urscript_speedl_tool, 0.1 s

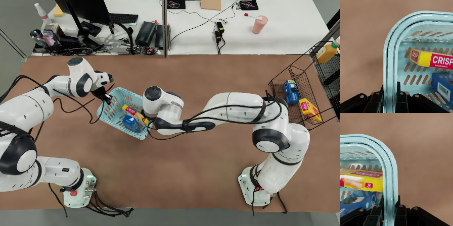R -101 1020 442, -11 99 7, 88 13 -45, 19. L -373 1025 570, 14 99 -5, 90 -14 -41, 19. Camera 1258, 0 90 44, 100 0 0

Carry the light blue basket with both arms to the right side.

speedl(in_tool([0.071, 0.132, -0.020, 0.00, 0.00, 0.00]), a=5) # right
rq_move(255) # right
speedl(in_tool([0.061, 0.135, 0.018, 0.00, 0.00, 0.00]), a=5) # left
rq_move(255) # left
